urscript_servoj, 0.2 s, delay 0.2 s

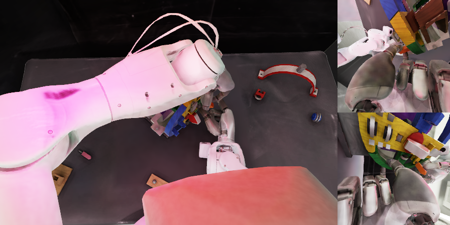R joints 8 -11 58 83 -77 -38 8, 493 -43 92, 71 70 5, -65 64 41, 12, tips -43 -84 195, -42 -103 195, -25 -78 97, -5 -81 91, 14 -87 81. L joints 97 -18 -12 81 -93 37 3, 444 -49 182, -16 16 -97, 73 -65 -22, 10, tips -42 85 192, -43 104 192, -27 76 99, -5 79 94, 13 84 84. Camera 175 75 803, 37 -1 -93, -3 -100 0
servoj([0.1319, -0.1846, 1.0106, 1.4432, -1.3374, -0.6547, 0.1361]) # right
rq_move(221) # right
set_thumb([-0.043, -0.084, 0.195]) # right
set_index([-0.042, -0.103, 0.195]) # right
set_middle([-0.025, -0.078, 0.097]) # right
set_ring([-0.005, -0.081, 0.091]) # right
set_little([0.014, -0.087, 0.081]) # right
servoj([1.6978, -0.3194, -0.2135, 1.4143, -1.6280, 0.6477, 0.0486]) # left
rq_move(229) # left
set_thumb([-0.042, 0.085, 0.192]) # left
set_index([-0.043, 0.104, 0.192]) # left
set_middle([-0.027, 0.076, 0.099]) # left
set_ring([-0.005, 0.079, 0.094]) # left
set_little([0.013, 0.084, 0.084]) # left

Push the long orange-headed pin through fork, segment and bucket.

rq_move(255) # right
set_thumb([-0.043, -0.083, 0.195]) # right
set_middle([-0.025, -0.078, 0.096]) # right
servoj([1.7010, -0.3230, -0.2188, 1.4015, -1.6379, 0.6438, 0.0679]) # left
rq_move(255) # left
set_thumb([-0.042, 0.084, 0.192]) # left
set_middle([-0.026, 0.076, 0.099]) # left
